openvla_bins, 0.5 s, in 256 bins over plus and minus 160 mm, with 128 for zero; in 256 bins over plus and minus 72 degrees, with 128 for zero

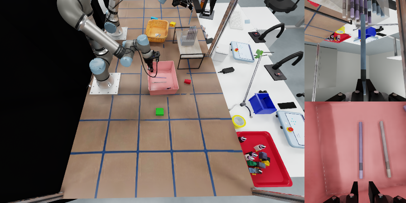R -2 -277 1169, 21 49 84, -8 87 -49, 18. L 314 -746 1044, 59 81 -6, 78 -55 30, 7. Camera 979, -1 -49 -87

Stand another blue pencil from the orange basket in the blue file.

132 137 144 128 128 128 52 129 142 153 128 128 128 1
